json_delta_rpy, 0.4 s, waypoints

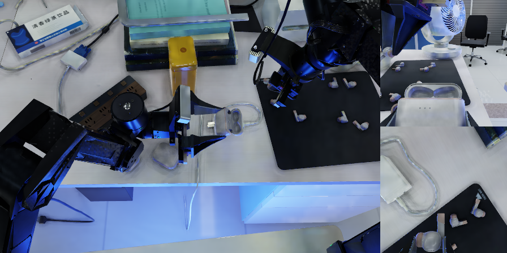R 369 -234 136, 25 24 -94, 81 -58 7, 23. L 305 -110 97, -9 -99 5, -100 9 1, 59. Camera 21 -2 688, 43 -7 -90, -11 -99 3

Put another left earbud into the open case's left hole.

{"right": {"position": {"x": -46.4, "y": 67.6, "z": 14.3}, "rotation": {"roll": -7.8, "pitch": 11.3, "yaw": 26.7}, "grip": 0.19}, "left": {"position": {"x": -0.1, "y": -0.1, "z": 0.2}, "rotation": {"roll": 0.2, "pitch": 0.1, "yaw": 0.5}, "grip": 0.22}}
